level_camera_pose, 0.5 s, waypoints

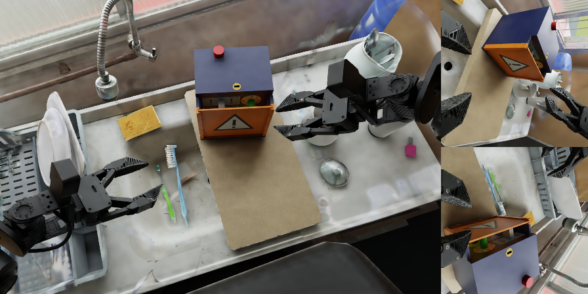R 128 637 302, -71 68 17, 17 -7 98, 37. L -143 676 186, 74 48 48, 59 -10 -80, 59. Camera 874, 0 94 35, 100 0 0
R532659326429568517517493598037 L464669296574548548559490420059

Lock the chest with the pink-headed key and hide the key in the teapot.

R570676317431544557559490580046 L464669296574548548559490420060
